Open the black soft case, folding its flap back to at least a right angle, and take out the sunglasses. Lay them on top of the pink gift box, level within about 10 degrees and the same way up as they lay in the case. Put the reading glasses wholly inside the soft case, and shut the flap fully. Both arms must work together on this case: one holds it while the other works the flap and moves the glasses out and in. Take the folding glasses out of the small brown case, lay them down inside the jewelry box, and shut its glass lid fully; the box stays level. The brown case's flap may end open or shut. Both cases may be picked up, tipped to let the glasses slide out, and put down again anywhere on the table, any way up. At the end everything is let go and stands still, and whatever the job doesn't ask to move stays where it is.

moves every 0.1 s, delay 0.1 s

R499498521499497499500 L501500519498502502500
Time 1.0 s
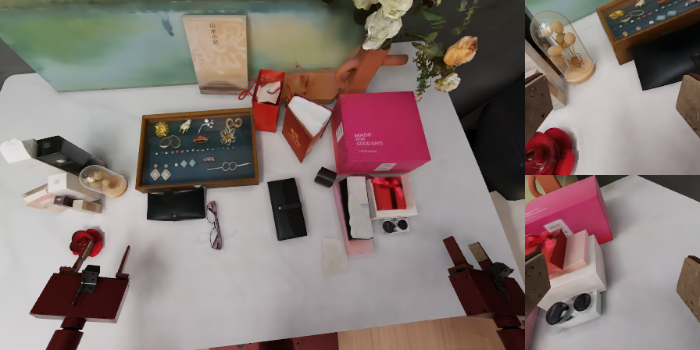C571 R615641256501536593594532487074e616619119 L408645255499540592594531487074e399617119

R497496542498494498500 L504500538496505504500
R482491543495488494500 L518497541492510509500
R467487537493483491500 L532496537489514512500
R458486529492480489500 L537495529487515514500
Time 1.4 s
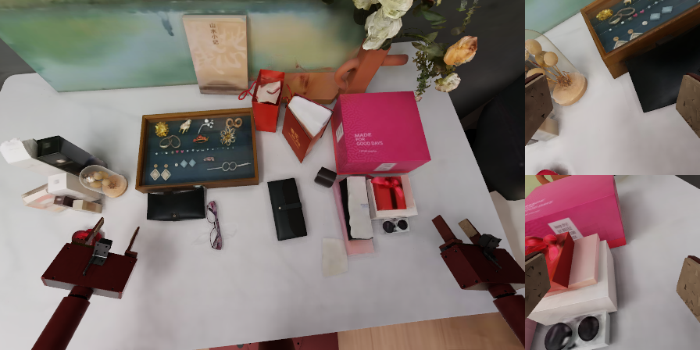C571 R607639273488544589597524501074e620629141 L416645271506551586587540470074e385624144

R453484523491477488500 L540495520486517516500
R453486511491477488500 L539494509486517516500
R453488501491477488500e505502567 L535494500486516515500
R456492502490477489500 L535495512486517515500
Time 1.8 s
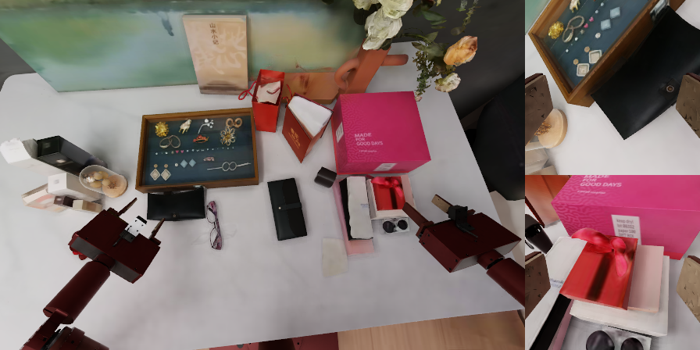C571 R589634278471558576595509529074e626633168 L430643275511568572568548444074e381627177

R458493506491477489500 L535495526485517516500
R460498516491477488492 L536495529486516515500
R462499526491477488492 L534495530487515514500e540476570
R461500528490477489494 L531500527488514513500e538476554
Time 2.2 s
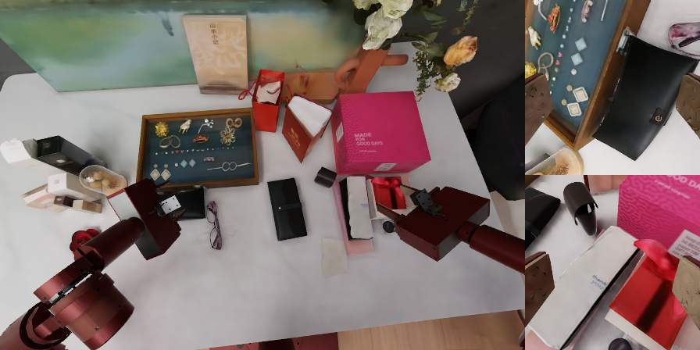C571 R570633284460577550577498564068e623627201 L448641286508586550535545418074e395619212

R462502529490478489495 L530504523489512511500
R465506525492480490494 L525510519491510509500
R469511522493482491500 L521514517492508508500
R476515516494487493500 L517518513494506506500
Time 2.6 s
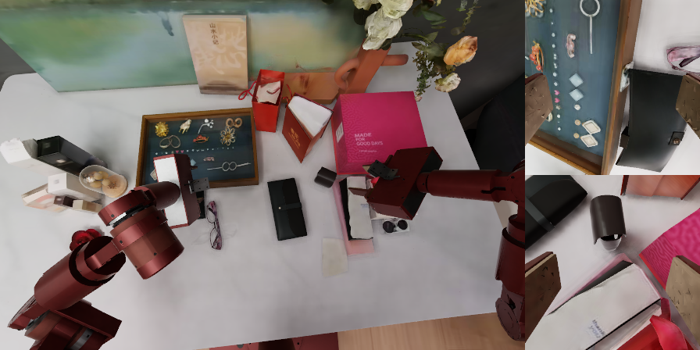C571 R555637295461588526552498585061e614616224 L459645294501593536514536408074e408611228

R482519512495491495500 L514521510496505505500
R488515506498494497500 L509517506497503503500
R494511502 L505511504498501502500
R497505501 L501507502
